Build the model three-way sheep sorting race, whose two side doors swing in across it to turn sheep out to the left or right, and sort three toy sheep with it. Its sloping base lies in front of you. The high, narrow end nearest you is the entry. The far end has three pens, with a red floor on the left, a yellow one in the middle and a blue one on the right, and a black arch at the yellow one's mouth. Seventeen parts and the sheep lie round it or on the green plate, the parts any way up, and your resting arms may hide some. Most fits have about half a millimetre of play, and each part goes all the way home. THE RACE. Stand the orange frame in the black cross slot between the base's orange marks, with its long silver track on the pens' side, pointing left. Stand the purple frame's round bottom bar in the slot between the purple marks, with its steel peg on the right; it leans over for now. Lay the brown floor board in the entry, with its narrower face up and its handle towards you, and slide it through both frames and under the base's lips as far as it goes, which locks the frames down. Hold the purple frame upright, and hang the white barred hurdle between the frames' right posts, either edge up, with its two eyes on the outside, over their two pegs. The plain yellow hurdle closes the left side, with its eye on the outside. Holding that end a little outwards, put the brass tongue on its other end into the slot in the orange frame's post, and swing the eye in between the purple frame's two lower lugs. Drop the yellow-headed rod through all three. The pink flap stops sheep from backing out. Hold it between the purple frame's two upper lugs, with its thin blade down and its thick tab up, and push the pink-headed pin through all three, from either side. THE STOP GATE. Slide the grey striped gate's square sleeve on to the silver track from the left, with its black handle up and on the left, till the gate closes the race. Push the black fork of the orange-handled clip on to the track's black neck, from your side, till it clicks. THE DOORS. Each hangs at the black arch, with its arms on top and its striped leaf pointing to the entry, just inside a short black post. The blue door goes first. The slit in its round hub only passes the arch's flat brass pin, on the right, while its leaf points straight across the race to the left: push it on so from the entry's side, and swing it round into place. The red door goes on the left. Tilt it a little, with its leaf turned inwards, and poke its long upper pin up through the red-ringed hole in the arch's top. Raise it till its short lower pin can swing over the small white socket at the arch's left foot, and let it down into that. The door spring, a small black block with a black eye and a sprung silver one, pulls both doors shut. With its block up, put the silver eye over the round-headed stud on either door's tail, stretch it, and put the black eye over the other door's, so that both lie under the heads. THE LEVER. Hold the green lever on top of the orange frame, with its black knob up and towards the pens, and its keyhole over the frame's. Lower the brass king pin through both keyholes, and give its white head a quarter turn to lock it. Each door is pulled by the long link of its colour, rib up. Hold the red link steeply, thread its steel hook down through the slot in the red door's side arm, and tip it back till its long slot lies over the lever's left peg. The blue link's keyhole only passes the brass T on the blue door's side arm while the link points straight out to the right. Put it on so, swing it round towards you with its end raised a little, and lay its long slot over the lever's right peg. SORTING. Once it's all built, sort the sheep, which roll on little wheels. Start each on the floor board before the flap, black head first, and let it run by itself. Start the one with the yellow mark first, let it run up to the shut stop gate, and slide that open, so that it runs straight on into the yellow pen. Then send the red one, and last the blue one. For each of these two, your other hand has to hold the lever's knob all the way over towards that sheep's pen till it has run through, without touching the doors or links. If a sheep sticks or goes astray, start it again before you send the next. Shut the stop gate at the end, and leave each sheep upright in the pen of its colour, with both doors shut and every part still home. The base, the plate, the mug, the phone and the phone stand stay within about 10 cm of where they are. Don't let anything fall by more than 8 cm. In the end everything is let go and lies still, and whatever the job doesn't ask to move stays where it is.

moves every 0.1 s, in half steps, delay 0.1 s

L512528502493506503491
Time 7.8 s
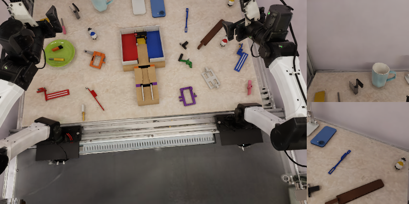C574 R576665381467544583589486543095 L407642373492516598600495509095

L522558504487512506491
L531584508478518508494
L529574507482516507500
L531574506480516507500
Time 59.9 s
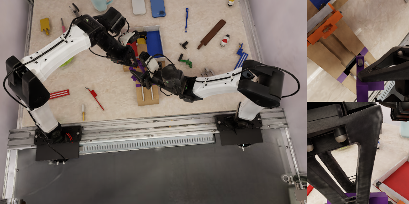C574 R480689343419520554557510582054 L481689343552584484573446457020

L498502502500500502491
L498502502500500502491
L498502502500500502491
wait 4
R500500502500500500514
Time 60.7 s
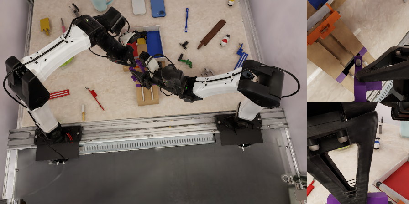C574 R480689343418520554557510582054 L481689343553584484573446457009

R500500502500500500512
R500500500500500498510
hold
L505500497
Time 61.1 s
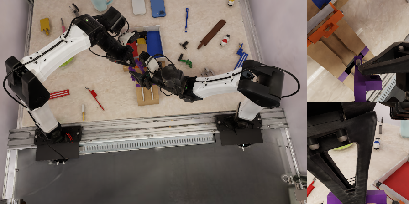C574 R480689343418520554557510582065 L480689343551585485574448457009

L504500499
R521496488 L504500499
R541492475500502498500 L504500499
R558496464501500492500 L507502493508514501491
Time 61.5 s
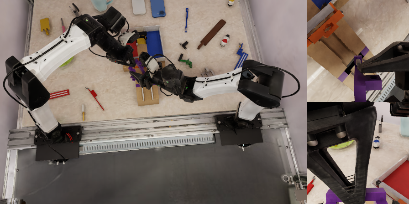C574 R482690342419522554557510581065 L480689343551585485574448457009

R561492456504498491500 L510504492515530505491
R559508456508494481500 L516504491523542508491
R562534452509490471500 L518510489528550511491
R564558451514486460500 L515516486528552513491
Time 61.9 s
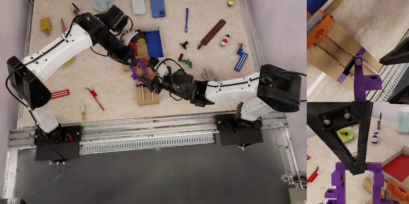C574 R490689336419524553556507582065 L483687343550585485568451446009

R566566451514484456500 L509518485528552515491
R547550466512488466500 L501516492520538512491
R549546466512488468500 L501514492520538512491
R551548465512486468500 L502516490520540514491
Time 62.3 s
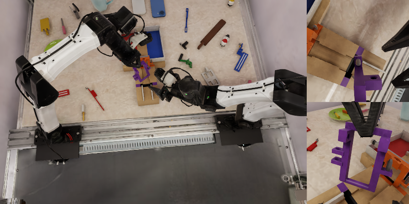C574 R500696329420535549550493586065 L486687341543589485555461426009

R565558457513484464500 L506514489524544515491
R566558459513482464500 L508514487524546515491
R551548469511486472500 L502516488518538513491
R532536483508490479500 L501516492518538513491
